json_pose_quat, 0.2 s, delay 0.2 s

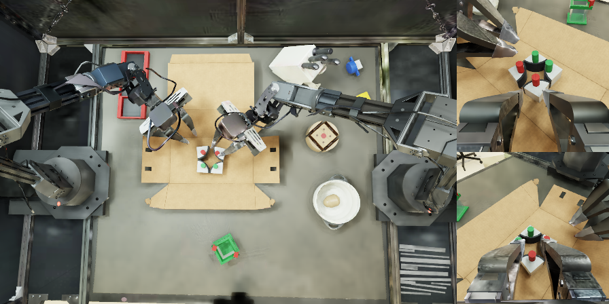R 88 57 97, -53 68 -51, 78 62 1, 21. L 124 132 87, -57 -56 -60, -67 74 -6, 21. Camera 4 4 860, 10 3 -99, 2 -100 -3
{"right": {"position": [0.088, 0.057, 0.097], "rotation": [0.446, -0.375, -0.783, -0.220], "gripper": 0.021}, "left": {"position": [0.124, 0.132, 0.087], "rotation": [0.407, 0.309, -0.840, 0.185], "gripper": 0.021}}

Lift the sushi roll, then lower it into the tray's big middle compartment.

{"right": {"position": [0.093, 0.052, 0.093], "rotation": [0.413, -0.484, -0.730, -0.249], "gripper": 0.022}, "left": {"position": [0.172, 0.168, 0.090], "rotation": [0.334, 0.241, -0.897, 0.157], "gripper": 0.022}}
